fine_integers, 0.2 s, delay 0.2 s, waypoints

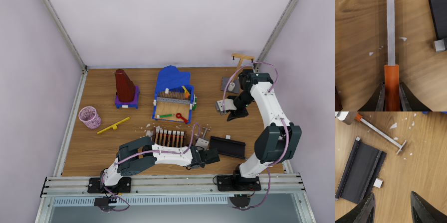R 273 -255 186, -7 30 -95, 98 18 -2, 37. L 140 -120 15, 41 -18 -89, -42 -91 -1, 14. Camera -146 26 968, 50 0 -87, -1 -100 -1
27324,-25454,18620,-18482,-22081,-2640,3676,14026,-11983,1525,28973,-6428,6930,1357

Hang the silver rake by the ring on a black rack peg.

27425,-25325,18607,-18447,-22112,-2751,3576,13512,-11688,2526,28974,-6389,6940,3598
